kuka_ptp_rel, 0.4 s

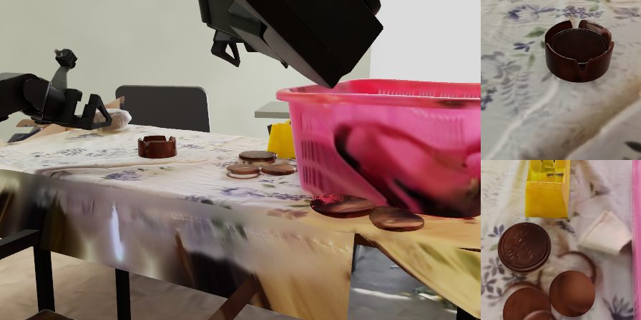R joints -50 20 62 -93 -38 -53 61, 570 -88 222, 74 7 -67, 9 -100 0, 95. L joints -5 -4 1 105 4 1 -33, 438 227 107, 92 1 -40, 1 -100 -1, 99. Camera -320 -555 250, 85 49 -21, 50 -87 0

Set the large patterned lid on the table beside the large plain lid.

R: PTP_REL {A1 3.19, A2 -4.23, A3 0.85, A4 4.76, A5 0.08, A6 0.92, A7 -6.62}
R: GRIP(98.5)
L: GRIP(99.3)
